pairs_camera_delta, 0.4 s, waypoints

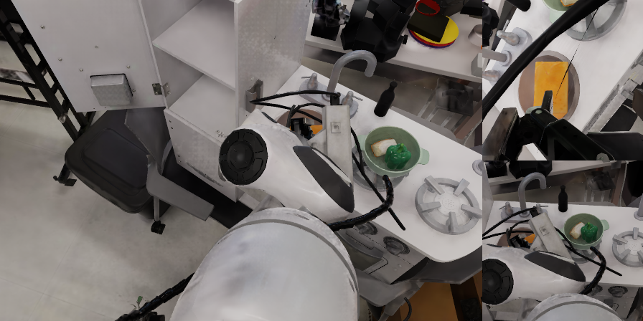R 143 -4 789, 42 1 91, 4 100 -3, 81. Camera 1064, 0 -51 -86

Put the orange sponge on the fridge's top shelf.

position x=+9 y=-63 z=+35 rotation rx=-8.2 ry=-22.6 rz=+1.9 grip=-1
